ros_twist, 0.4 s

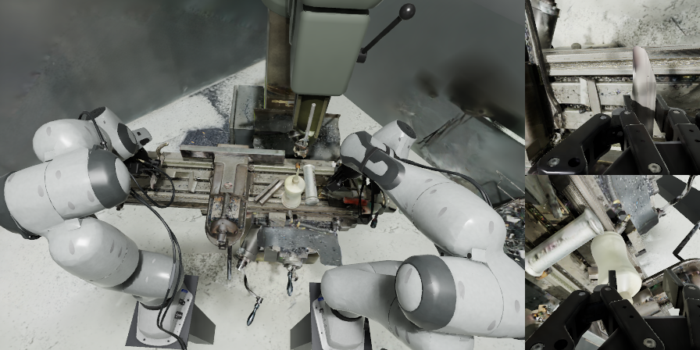R 363 -248 234, 2 41 -91, -85 48 20, 50. L 417 412 142, -1 -25 -97, 8 96 -25, 25. Camera -187 -17 1118, 54 1 -84, 5 -100 2

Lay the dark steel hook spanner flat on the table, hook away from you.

right_twist: {linear: {x: 0.064, y: -0.231, z: -0.152}, angular: {x: -0.59, y: -0.11, z: 0.57}}
right_gripper: {position: 0.050}
left_twist: {linear: {x: 0.049, y: 0.063, z: -0.205}, angular: {x: 0.52, y: -0.03, z: 0.01}}
left_gripper: {position: 0.000}
